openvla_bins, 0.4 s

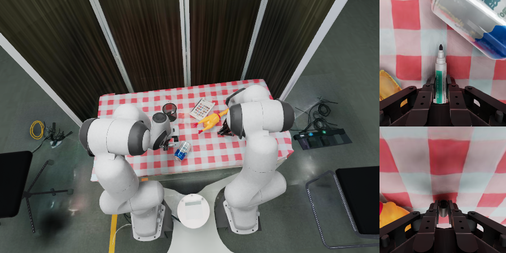R 204 34 1372, -54 46 71, 10 87 -48, 14. L -143 115 1338, 0 48 88, 11 87 -48, 14. Camera 1254, -2 -48 -88

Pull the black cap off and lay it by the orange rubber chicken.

128 130 131 128 128 128 0 128 130 132 128 128 128 1
